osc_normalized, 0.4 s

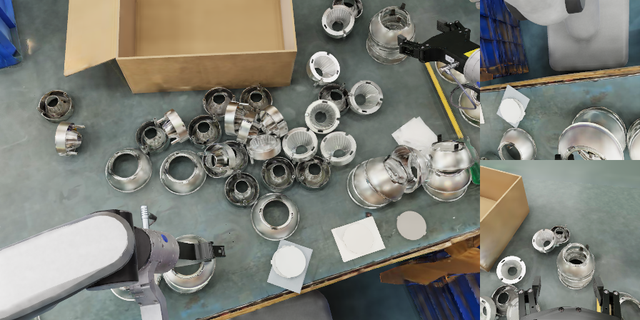R 567 -353 181, 80 17 -58, 23 -97 2, 69. L 267 80 96, 0 -34 -94, 0 94 -34, 8. Camera 174 32 874, 30 -5 -95, -16 -99 0

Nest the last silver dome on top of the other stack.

[0.000, 0.000, 0.000, 0.000, 0.000, 0.000, -1.00, -0.011, 0.024, -0.069, 0.000, 0.004, 0.000, 1.00]
